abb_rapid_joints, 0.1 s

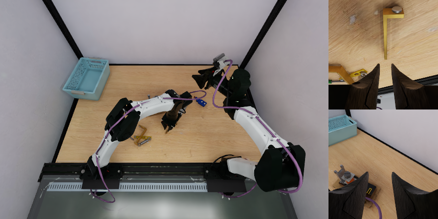R joints 8 72 49 23 -35 0, 382 -157 315, 74 67 1, 67 -74 0, 38. L joints -54 129 104 -65 0 -19, 227 -24 47, 1 0 -100, -57 -82 -1, 18. Camera -119 -3 849, 50 0 -86, 0 -100 0
T_ROB_R: MoveAbsJ [8.1,72.1,49.1,22.9,-34.5,-0.2], vmax, fine, tool0;
T_ROB_R: g_MoveTo 38.4;
T_ROB_L: MoveAbsJ [-54.0,129.0,103.5,-64.5,0.4,-19.1], vmax, fine, tool0;
T_ROB_L: g_MoveTo 18.2;

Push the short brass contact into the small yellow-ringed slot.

T_ROB_R: g_MoveTo 39.0;
T_ROB_L: MoveAbsJ [-54.1,130.2,101.0,-60.1,0.3,-19.3], vmax, fine, tool0;
T_ROB_L: g_MoveTo 17.5;
